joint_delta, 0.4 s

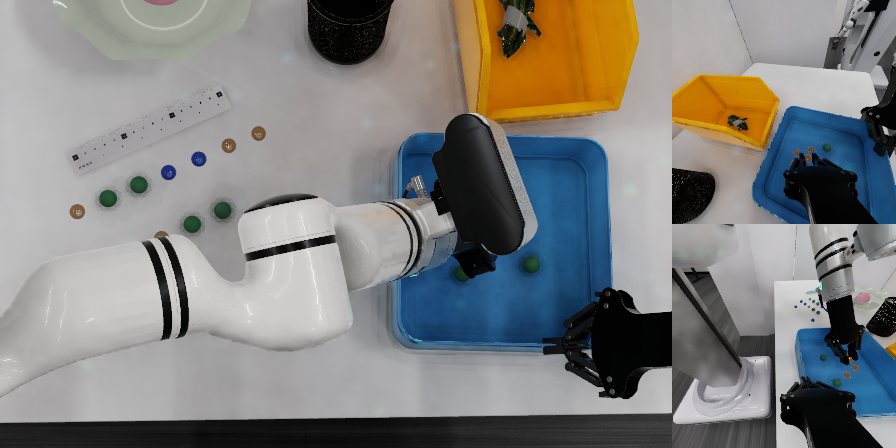R joints 5 109 -66 -68 -119 -102 67, 218 -216 51, 2 67 -74, 100 -3 1, 3. L joints -64 -122 146 59 136 35 -188, 334 -164 42, 26 -53 -80, -94 -32 -10, 13. Camera 149 2 850, 22 -3 -98, -1 -100 3

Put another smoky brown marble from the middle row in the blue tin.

R500500500500500500500497 L553471531443525393533487
